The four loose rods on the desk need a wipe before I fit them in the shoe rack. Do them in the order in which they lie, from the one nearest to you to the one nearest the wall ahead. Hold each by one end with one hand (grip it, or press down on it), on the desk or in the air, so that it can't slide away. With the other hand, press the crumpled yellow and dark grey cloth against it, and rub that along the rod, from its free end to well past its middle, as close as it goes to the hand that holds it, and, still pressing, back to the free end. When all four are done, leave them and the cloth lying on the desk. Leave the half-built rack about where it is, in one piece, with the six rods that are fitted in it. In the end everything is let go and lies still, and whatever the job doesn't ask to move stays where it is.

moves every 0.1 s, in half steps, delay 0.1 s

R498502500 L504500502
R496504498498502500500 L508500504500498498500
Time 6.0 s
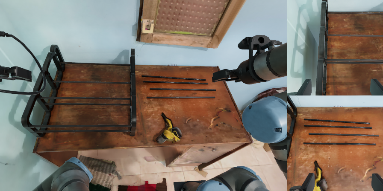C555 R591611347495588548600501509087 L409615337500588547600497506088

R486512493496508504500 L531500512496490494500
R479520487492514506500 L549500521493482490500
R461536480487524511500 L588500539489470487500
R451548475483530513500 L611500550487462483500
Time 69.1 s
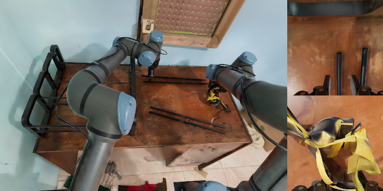C555 R636702400489599503404488524045 L534704423500600500496500600034

L500548498
L500542498
L500528498
L500518498
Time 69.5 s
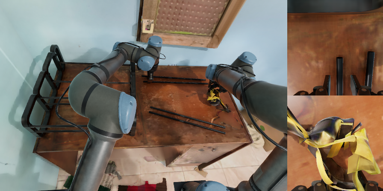C555 R636702400489599503404488524045 L534711423500600500496500600034

L500508498500500500466
L500506498500500500466
L500504498500500500467
L500502498500500500481
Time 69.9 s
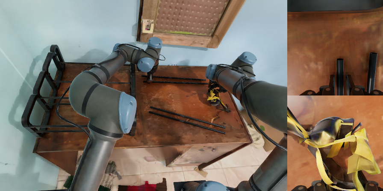C555 R636702400489599503404488524045 L534713423500600500496500600015

L500502498500500500490
L500502498500500500490
L500502498500500500490
hold
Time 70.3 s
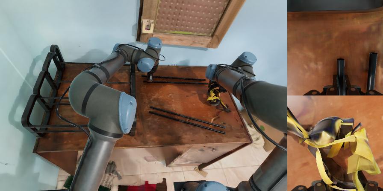C555 R636702400489599503404488524045 L534713423500600500496500600011

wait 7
R500500496 L500498498
R500500492 L500496498
R499500488 L502492498
R501498488 L504490500498502500490
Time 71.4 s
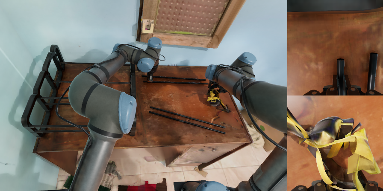C555 R636702399489599503404488524045 L534713423500600500496500600011

R502498492 L508490500498508500490
R502496496 L512494499498514500490
R500496498 L516502495496518500490
L520502495494520500490
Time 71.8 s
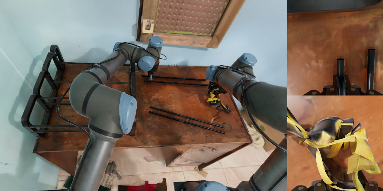C555 R636702398489599503404488524045 L535711423500600499502501600010

L522502495494524498490
L524502495494524498490
L522502495496522498490
L520502495496520498490
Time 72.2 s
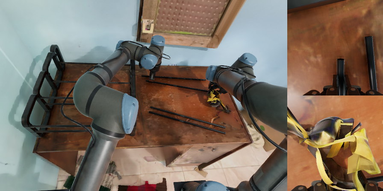C555 R636702398489599503404488524045 L538711422500600495516505599010

L514504497496516498490
L510506497496512500490
L506510498
L504510498
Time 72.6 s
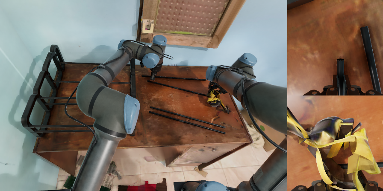C555 R636702398489599503404488524045 L540712422500600493525507597010

L502506500500500500514
L502504500500500500511
L502502498500500500511
hold
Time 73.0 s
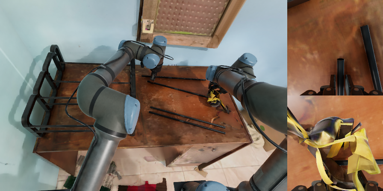C555 R636702398489599503404488524045 L540713422500600493525507596020

hold
hold
hold
hold
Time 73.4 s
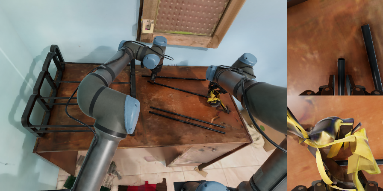C555 R636702398489599503404488524045 L540713422500600493526507596021

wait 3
L496500502
L490500503
L476500507
L463500512
L467498512
L478498507
R500506500 L490496505502500500479
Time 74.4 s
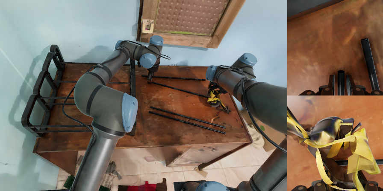C555 R636702398489599503404488524045 L536713423500600493526507596021

R500512500 L494498502502500500479
R500516500 L496498502500500500480
R500520500 L496498502500500500490
R500516500 L496498502500500500490
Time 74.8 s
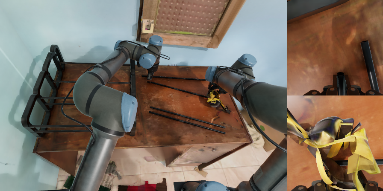C555 R636703398489599504404488524045 L535713423500600493526507596010

R500512500 L498502500500500500490
R500510498
R500510498
R500508498
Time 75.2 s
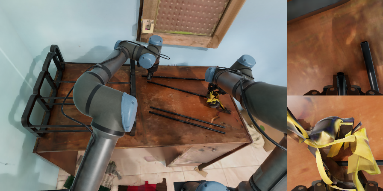C555 R636705398489599504404488524045 L535713423500600493526507596010

R500506500
R500506500
R500506500
hold
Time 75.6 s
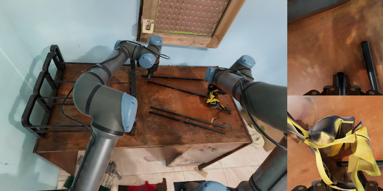C555 R636706398489599503404488524045 L535713423500600493526507596011

hold
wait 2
R496504500
R492504502
R468504508
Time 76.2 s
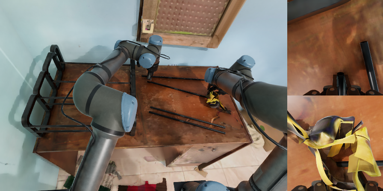C555 R636706398489599504404488524045 L535713423500600493526507596011

R447504513
R413504519
R395504522
R381504526
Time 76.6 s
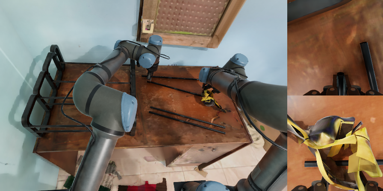C555 R625706401489599504404488524045 L535713423500600493526507596010

R379504526
R379504526
R379504526
R379504528
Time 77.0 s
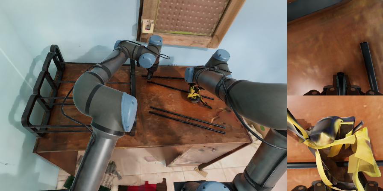C555 R604705407489599504404488524045 L535713423500600493526507596010

R377506529
R377506529
R379506528
R381506526
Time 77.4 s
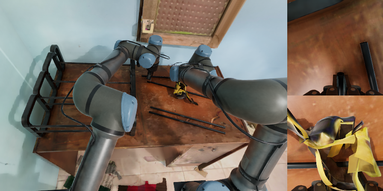C555 R582705412489599504404488524045 L535713423500600493526507596010

R383506526
R403506521
R421506516
R452506509
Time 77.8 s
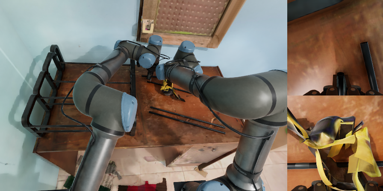C555 R562705417489599504404488524045 L535713423500600493526507596010

R470506504
R490506499
R494504498
R496504498
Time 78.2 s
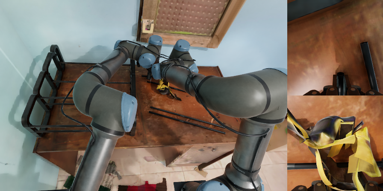C555 R558706419489599504404488524045 L535713423500600493526507596010

R496504498
R496504498
R498504498
R498504498
R498504498
R498504498
R498504498
R498504498
R498504498
R498504498
R498504498
R498504498
R498504498
R502504496
R506504496
R529502488
R553502483
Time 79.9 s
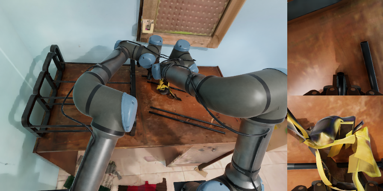C555 R558706418488599504404488524045 L535713423500600493526507596010

R587502473 L496500502
R601502471 L496500502
R616502466 L496500502
R616502466 L496500502
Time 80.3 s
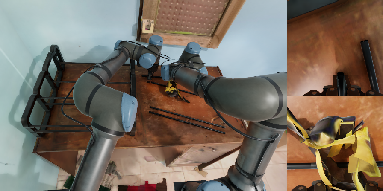C555 R574705414488599504404488524045 L535713423500600493526507596011

R620502466 L496500502
R618502466
R620502466
R618502466
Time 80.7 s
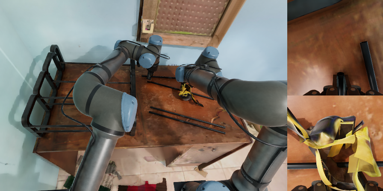C555 R595705408489599504404488524045 L535713423500600493526507596010

R618502466
R618502466
R616502466
R614502466
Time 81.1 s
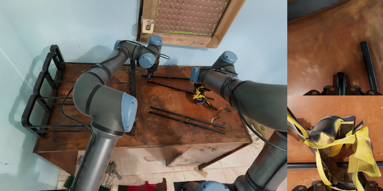C555 R617706403489599504404488524045 L535713424500600493526507596010

R595502471
R579504478
R543504488
R526504493
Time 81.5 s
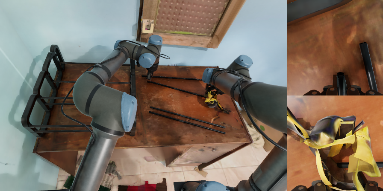C555 R634706398489599504404488524045 L535713424500600493526507596010

R506502496
R504502498
hold
hold
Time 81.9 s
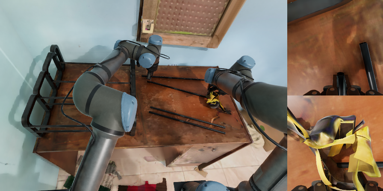C555 R636706397489599503404488524045 L535713424500600493526507596010

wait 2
R500496500
R500490500
R500474500 L502496498
R500458502 L502492498
R500458506 L501490482
R500470508 L504488468
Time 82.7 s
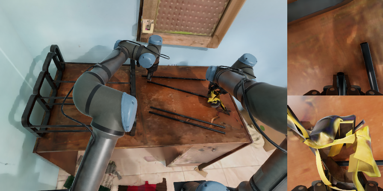C555 R636702397489599503404488524045 L534713423500600493526507596010

R501484514 L506492430504500500490
R501490516 L509494405506500500490
R501496518 L510494377508500500490
R501500516 L509494373508500500490
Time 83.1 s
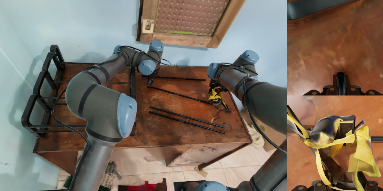C555 R636699399489599503404488524045 L535712410500600495526505597010

R499500512 L509496375508500500490
R498498508 L508494385506500500490
R498500504 L508498419
L505502446
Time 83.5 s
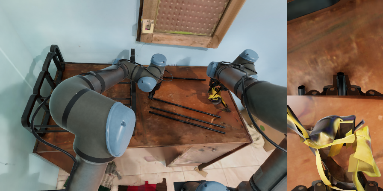C555 R636699401489599503404488524045 L537712388500600499525501597010

R498506502 L503504478
R498508502 L501502488
R498514500
R500518500
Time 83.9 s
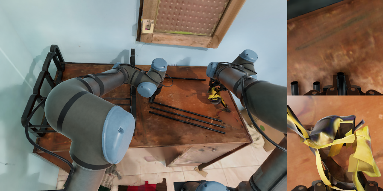C555 R636700401489599503404488524045 L537713383500600499525501597010

R500516500
R500510500
R500504500
hold
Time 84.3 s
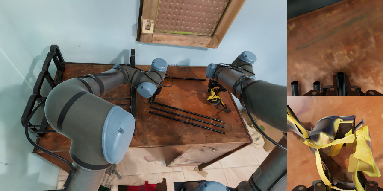C555 R636702401489599503404488524045 L537713383500600499525501597010

hold
hold
L500500500502500500517
L500500500502500500517
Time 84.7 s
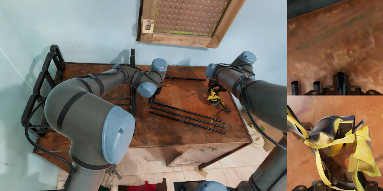C555 R636702401489599503404488524045 L537713383500600499525501597010

L500500500502500500517
L500500500500500500509
hold
hold
